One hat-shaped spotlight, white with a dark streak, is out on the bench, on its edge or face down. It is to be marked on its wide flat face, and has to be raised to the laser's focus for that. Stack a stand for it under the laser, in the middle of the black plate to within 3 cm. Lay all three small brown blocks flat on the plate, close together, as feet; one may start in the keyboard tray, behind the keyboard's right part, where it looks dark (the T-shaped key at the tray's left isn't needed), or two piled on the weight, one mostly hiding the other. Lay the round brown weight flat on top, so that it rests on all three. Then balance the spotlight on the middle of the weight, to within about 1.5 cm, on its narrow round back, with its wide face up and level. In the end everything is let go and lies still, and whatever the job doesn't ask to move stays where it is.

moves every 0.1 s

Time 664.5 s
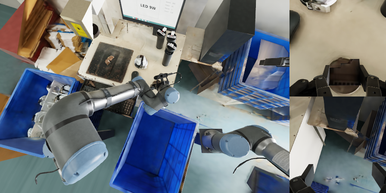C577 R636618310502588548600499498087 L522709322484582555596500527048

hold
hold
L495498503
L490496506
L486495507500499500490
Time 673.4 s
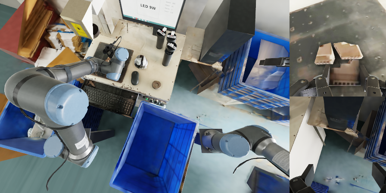C577 R636618310502588548600499498087 L433713372457582538565499576048

L500505499
L500505499
L500505499
L500505499
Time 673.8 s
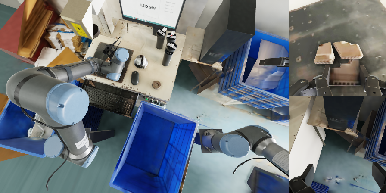C577 R636618310502588548600499498087 L433714373457582538565500576048

L500505499
L500505499
L500505499
L500505498
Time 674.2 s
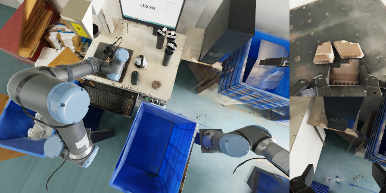C577 R636618310502588548600499498087 L433715373457582538565500576048

L500504498
L500504499500499500514
L500503499500499500514
L500502499500499501514
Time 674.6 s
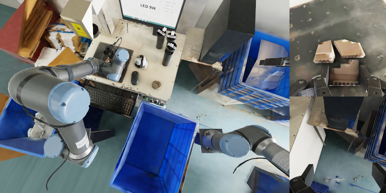C577 R636618310502588548600499498087 L433716372457582538565499576051

L500501499499500501510
hold
L500502499
L500502499
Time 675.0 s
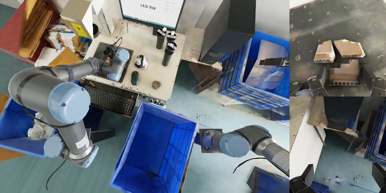C577 R636618310502588548600499498087 L433716372456582537565500576062

L500502499
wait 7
L501494500
L501488500
L501482500
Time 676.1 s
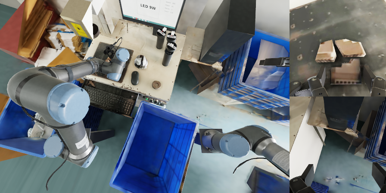C577 R636618310502588548600499498087 L433715372456582536565501576062

L501481501
L506485498
L511489496501501499500
L514492494
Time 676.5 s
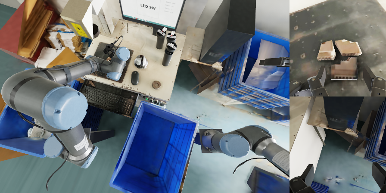C577 R636618310502588548600499498087 L436711370456582537565501576062

L514492494
L514493493
L514492493501501500500
L512492494
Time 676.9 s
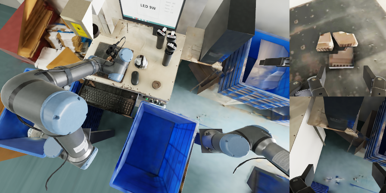C577 R636618310502588548600499498087 L441709368457582537566500575062

L512494494501501500506
L513496494501501500506
L515496494501501500506
L514496493
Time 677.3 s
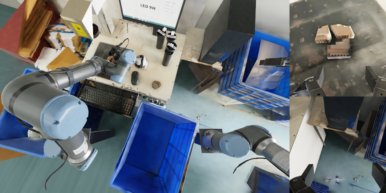C577 R636618310502588548600499498087 L445709365457582538567500574068

L514496493
L514496493
L515496493500501500500
L513497494
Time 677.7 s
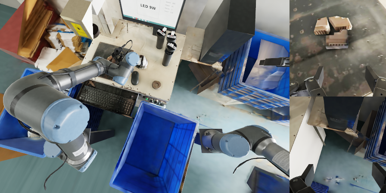C577 R636618310502588548600499498087 L450708362457582538567501574068

L513497495
L513496494
L514497493501501500500
L514497493
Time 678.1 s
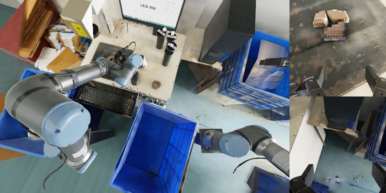C577 R636618310502588548600499498087 L455708359458582538568500574068

L515497493
L514497493501501500500
L514498493
L512498494
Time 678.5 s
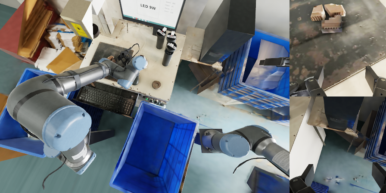C577 R636618310502588548600499498087 L460708356458582539569500573068

L513499494500501500507
L513499494500501500507
L515499493500501500507
L515498492
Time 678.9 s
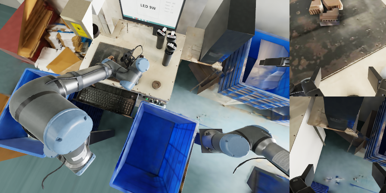C577 R636618310502588548600499498087 L465708353459582540569500572075

L515498492
L514498493
L514499493500501500500
L512499494
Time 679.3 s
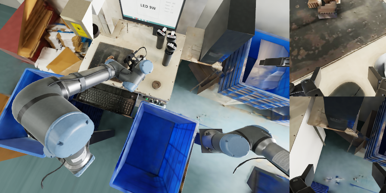C577 R636618310502588548600499498087 L470708350459582540570500572075

L513499494
L514499494501501500500
L515498493
L514498492
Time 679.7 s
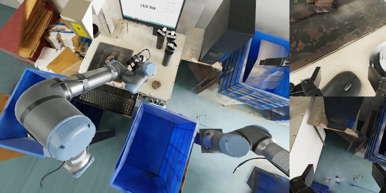C577 R636618310502588548600499498087 L475707347459582541571500571075

L514498492
L514499493500501500500
L515499493
L513499494
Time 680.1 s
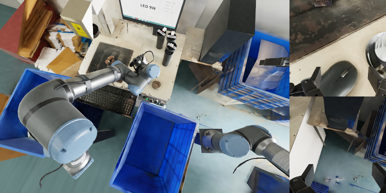C577 R636618310502588548600499498087 L480707344460582541571500570075

L513499493500501500507
L513498494500501500507
L515498493500501500507
L515499493
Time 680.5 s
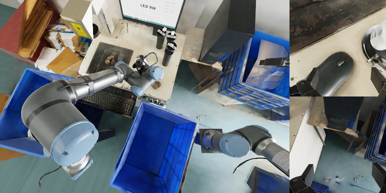C577 R636618310502588548600499498087 L485707342460582541572500570082

L515499492
L514499492501501500500
L514499493
L512499494
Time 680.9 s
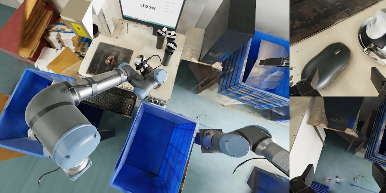C577 R636618310502588548600499498087 L489707339460582542573500569082

L513499494500501500500
L514498493
L515498493
L515499492
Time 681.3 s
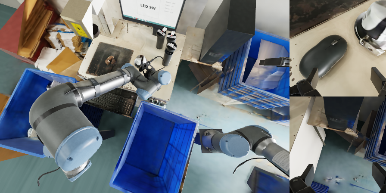C577 R636618310502588548600499498087 L495707336460582542573500568082

L515499492500501500500
L515499492
L515499493
L513499494500501499500
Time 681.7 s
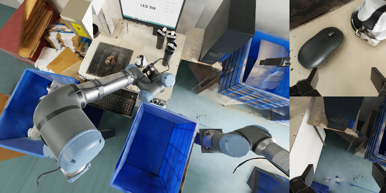C577 R636618310502588548600499498087 L500707333461582542574501568082

L513499493500501499505
L513499493500501500505
L515498492501501500505
L515499493
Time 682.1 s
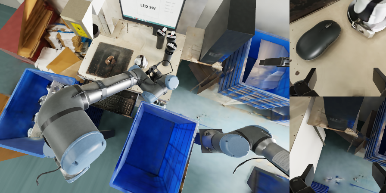C577 R636618310502588548600499498087 L504707330461582542574501567087

L515498492
L515499493
L514499492500501500500
L512499494
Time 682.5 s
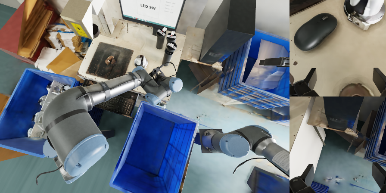C577 R636618310502588548600499498087 L509707327462582543575500566087

L513498493
L514499493
L514499493500501500500
L512499494
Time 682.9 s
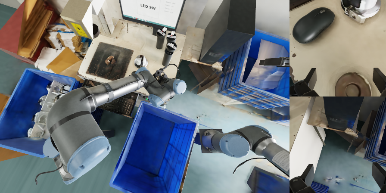C577 R636618310502588548600499498087 L514707324462582543576500565087

L511499494
L511499495
L510499495
L509499496500501500500
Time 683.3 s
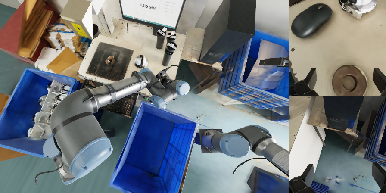C577 R636618310502588548600499498087 L517707323462582543576500565087

L508499496
L507499497
L505499498
L505499498
